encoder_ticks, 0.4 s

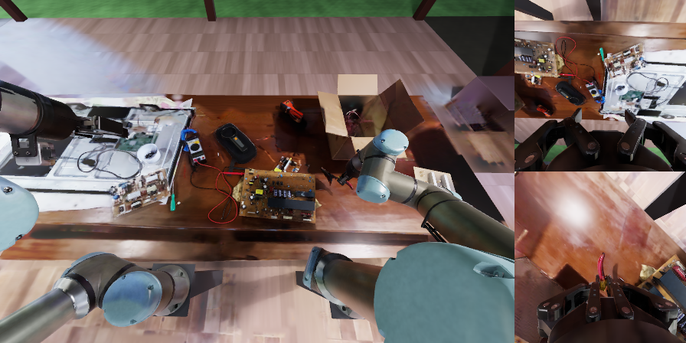R joints 65 -95 137 -139 -88 -65, 410 -357 90, 12 -1 -99, -66 75 -9, 17. L joints 73 -127 113 -104 -82 -16, 372 392 425, 47 0 -88, -2 100 -1, 88. Camera 75 2 775, 48 1 -88, 1 -100 -1
2793,964,3601,471,1050,1305,17,2874,605,3329,869,1114,1869,88

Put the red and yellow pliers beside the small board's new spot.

2782,937,3622,488,1074,1102,0,2874,605,3329,869,1114,1869,88
